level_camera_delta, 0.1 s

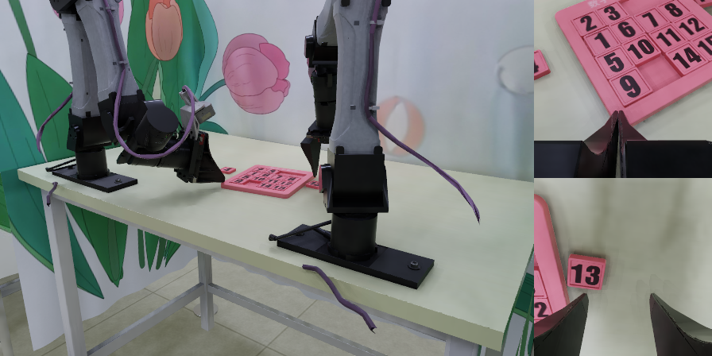R 125 255 861, 14 97 20, 89 -4 -45, 50. L -98 268 869, 80 24 54, 55 2 -83, 0. Camera 295, 0 30 95, 100 0 0

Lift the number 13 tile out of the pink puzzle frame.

R497495499498484501501 L492527492496510514500
